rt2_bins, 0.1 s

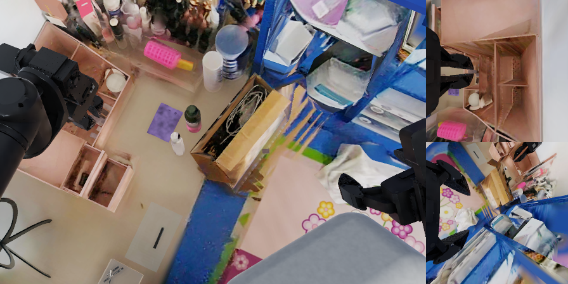R 260 -222 235, 53 10 -84, 16 -99 -2, 92. L 506 223 75, -4 -5 -100, 76 -65 1, 9. Camera 160 71 1138, 22 -6 -97, -26 -97 0

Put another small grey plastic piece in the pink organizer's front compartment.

0 128 128 128 128 128 128 0 128 129 123 129 128 127 255
